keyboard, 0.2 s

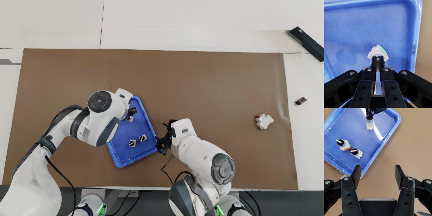R 9 659 -3, -40 88 25, 51 -1 86, 62. L -167 775 73, 2 100 -4, 95 -1 33, 7. Camera 870, 2 99 15, 100 -2 0

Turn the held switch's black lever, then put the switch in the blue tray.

L> x7
